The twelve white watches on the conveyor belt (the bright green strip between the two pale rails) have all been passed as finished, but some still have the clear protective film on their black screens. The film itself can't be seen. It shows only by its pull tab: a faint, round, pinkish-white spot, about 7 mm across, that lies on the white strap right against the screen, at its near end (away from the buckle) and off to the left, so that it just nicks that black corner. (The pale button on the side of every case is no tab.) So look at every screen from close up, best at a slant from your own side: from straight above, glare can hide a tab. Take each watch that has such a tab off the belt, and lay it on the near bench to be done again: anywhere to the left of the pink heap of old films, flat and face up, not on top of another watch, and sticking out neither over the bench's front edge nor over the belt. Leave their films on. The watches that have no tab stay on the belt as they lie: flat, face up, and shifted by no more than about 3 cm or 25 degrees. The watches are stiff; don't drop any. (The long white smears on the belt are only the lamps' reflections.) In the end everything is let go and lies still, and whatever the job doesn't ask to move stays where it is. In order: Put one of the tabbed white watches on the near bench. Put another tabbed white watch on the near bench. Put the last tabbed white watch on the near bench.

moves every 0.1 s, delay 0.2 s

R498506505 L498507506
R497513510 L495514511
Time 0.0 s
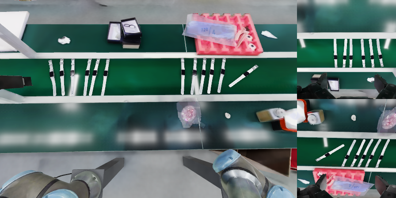C570 R627579295501587549400502498087 L412582293500588547400500501087

R494526520 L490529522
R492533525 L488538528
R489543533 L484549536
R488547536 L483552538
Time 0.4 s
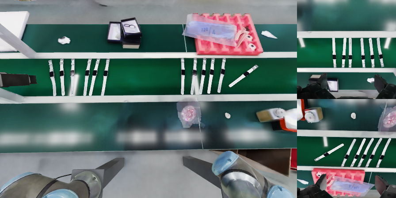C570 R625587301501587549400503498087 L409591299500588547400500501087

R488551539500500501500 L482554540
R488550538 L483554540500499500500
R488550538 L483554541
R487550538 L482555541
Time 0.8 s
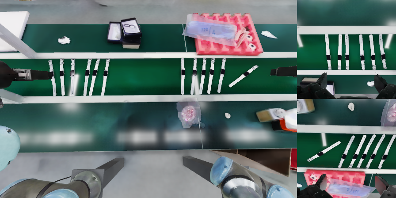C570 R621604314501587549400502499087 L403610314500588547400500500087

R487551539499500501500 L482554540
R487551539 L482554540
R488550538 L482554540501500500500
R488550538 L482554540
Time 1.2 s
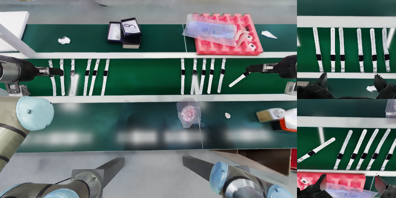C570 R616622328500587549400501499087 L396629329500588547400500500087

R489545534 L484548537
R490540530500501501500 L486543534
R493526521 L490530524
R495519515 L493522517
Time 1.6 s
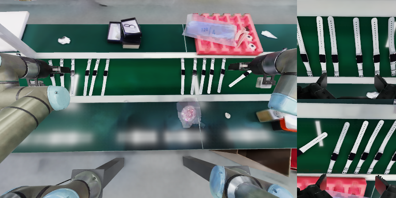C570 R612639341500588548400501499087 L390648342500588548400500500087

R498508507 L497509508
R499504504 L498504504
hold
hold
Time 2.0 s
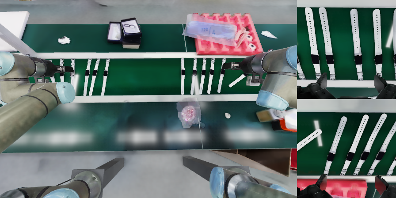C570 R611643345500588548400500499087 L389654346500588548400500500087

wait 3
R504506503495503501460 L498503503496498499460
R507512506491506502460 L497508505491496499460
R513525512485510502460 L493516508486495499460
R517533515484511502474 L491522510484495499474
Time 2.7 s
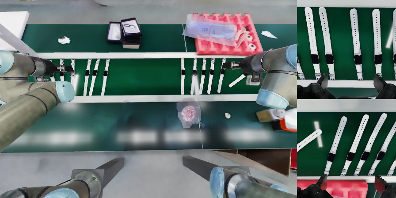C570 R612645346500590544400499503068 L388654347500590544400501498068

R523543521482513503491 L488528514482494498490
R525547522482513503500 L486531516481494498500
R525546522482513503500 L487530515481494498500
R522540519482512503500 L489527513482494499500
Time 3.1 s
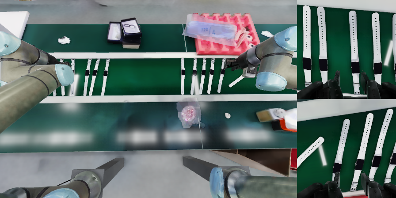C570 R620659353502597523402498518042 L384663352499597523400501491041

R516529514484511503500 L492520509484495499500
R511521509486510502500 L493515506486496499500
R505510503492506501500 L496507502492497499500
R502504501497503501500 L499503501497498500500
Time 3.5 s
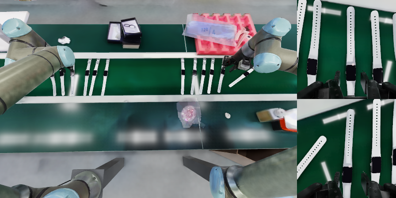C570 R626671358501600503405500532042 L381671356500600503401500485041

hold
hold
hold
hold
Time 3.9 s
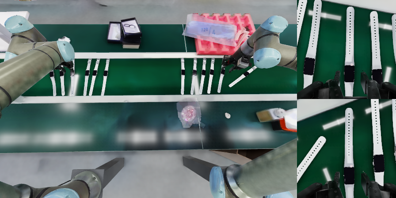C570 R627672359500600500406500535042 L381672356500600500401500483041

R500508501 L501508500
R500516502500499500500 L501516501500501500500
R500521502 L501521501
R500520501 L500520500
R500515500 L500516499
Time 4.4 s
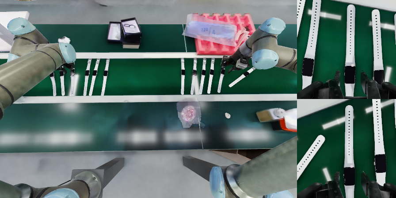C570 R627676359500600500406500534042 L381676356500600500401500483041

R500513500 L500513499
R499509499 L500509499
R499507499 L500507500
R499504499 L500505500
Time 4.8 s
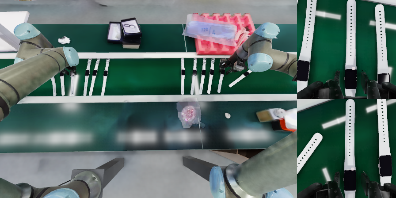C570 R627681359500600500406500534042 L381680356500600500401500484041

R500503500 L500503500
hold
hold
hold
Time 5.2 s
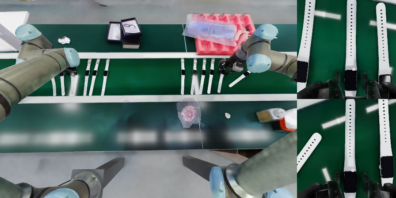C570 R627681359500600500406500534042 L381681356500600500401500484041

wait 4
R500500500500499500492 L500500500500500500492
R500500500500499500492 L500500500500500500492
R500500500500499500493 L500500500500500500493
hold
hold
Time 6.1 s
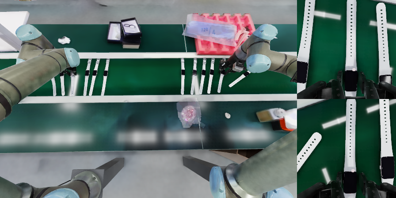C570 R627682359500600500406500533034 L381681356500600500401500484034

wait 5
R500499500500500500466 L500500500500500500466
R500499500500500500466 L500500500500500500466
R500499500500500500468 L500499500500500500468
R500499500500500500478 L500499500500500500477
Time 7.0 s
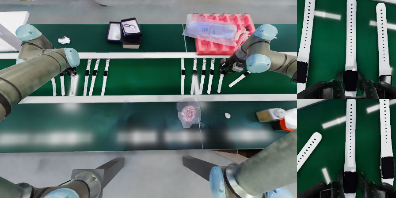C570 R627682359500600500406500533023 L381681356500600500401500484023

R500490500500500500478 L500490500500500500477
R500481500500500500478 L500482500500500500477
R500475500 L500474500
R500475500 L500474500
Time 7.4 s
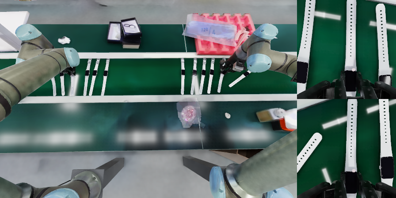C570 R627679359500600500406500533023 L381679356500600500401500484023

R500484500 L500483501
R500492501 L500492501
hold
hold
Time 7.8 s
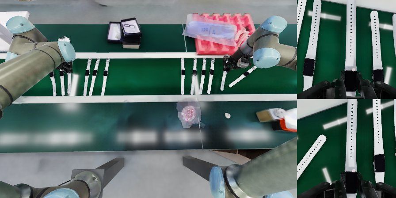C570 R627673359500600500406500533023 L381673356500600500401500484023

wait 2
R491499493500502500490 L500498492500497500490
R483498487500504500490 L501496484500493500490
R466495475500506500490 L501494468500489500490
R457493468500506500490 L501493459500487500490
R446492460500507500490 L501493445500486500490
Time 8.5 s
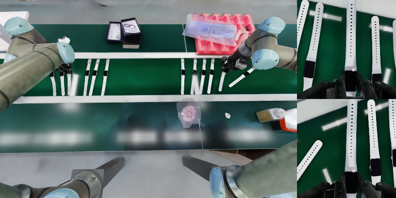C570 R621672355500600500407500537023 L381671351500600500403500477023

R444493458500507500490 L501494440500485500490
R441495457500507500490 L501496436500484500490
R441497457500507500490 L501498437500483500490
R441499456500508500490 L501500436500483500490
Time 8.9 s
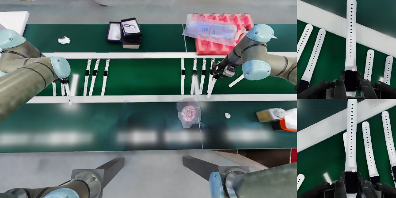C570 R601669341500600500411500545023 L382669330500600500409500459023

R441499456500508500490 L501500435500484500490
R441499456500509500490 L501500435500484500490
R441499457500509500490 L501500436500484500490
R441500456500509500490 L501502436500485500490
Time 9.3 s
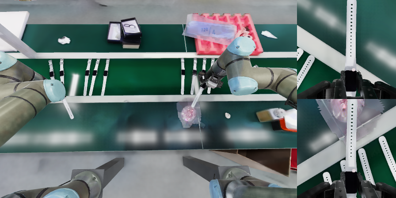C570 R579669325500600499416500554023 L382669307500600500419500441023

R441500456500508500490 L501503436500486500490
R441500456500508500490 L502509443500487500490
R442500457500508500490 L501514451500488500490
R442500456501508500490 L501520469500492500490
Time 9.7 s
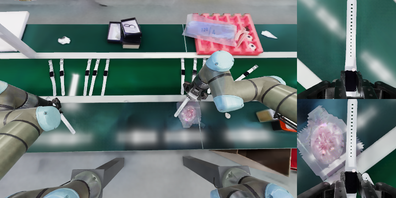C570 R557669309500600499422500563023 L382670284500600500431500428023

R442500456501508500490 L500521481500496500490
R441500456500507500490 L500519493
R441500457500507500490 L500516495
R443505458500506500490 L500512498
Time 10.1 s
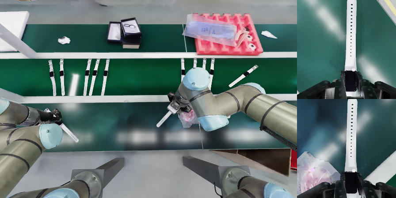C570 R536669293500600500429500570023 L382676276500600500436500423023

R445509459500506500490 L500509499
R460517470500504500490 L500506499
R472522480500503500490 L500505499
R488523491 L500504498
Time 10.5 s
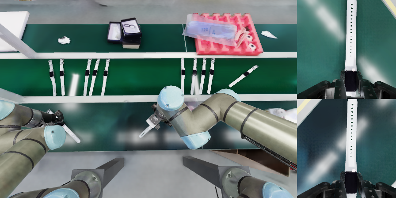C570 R516672279500600500434500575023 L382680276500600500436500423023

R495520495 L500503499
R500514499 L500502499500500500519
R500511499 L500501499500500500519
R500508500 L500501499500500500519
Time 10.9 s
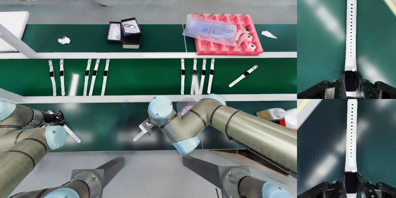C570 R513679277500600500435500576023 L382680276500600500436500423023

R501506499 L500501499500500500510
R501504499
R501502499
R501501500500501500520
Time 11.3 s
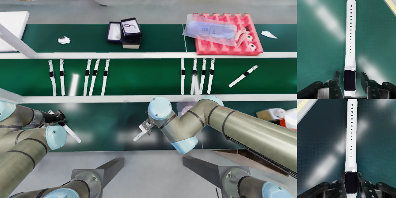C570 R513681277500600500435500576023 L382681275500600500436500423042

R501501500500501500520
R501501500500500500520
R500501500500500500510
hold
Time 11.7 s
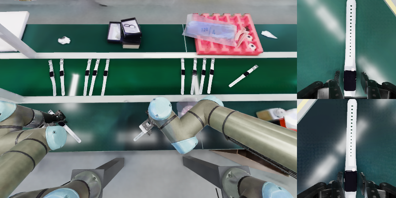C570 R513681277500600500435500576043 L382681275500600500436500423042

hold
hold
hold
R500489500 L500492500
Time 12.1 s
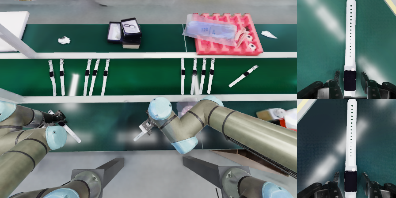C570 R513681277500600500435500576043 L382681275500600500436500423042

R500478500 L500483500
R510464513500497500500 L497469508500501500500
R519460525500495500500 L493463516500502500500
R534471544500492500500 L485469535500505500500
R541486552500491500500 L479480548500507500500
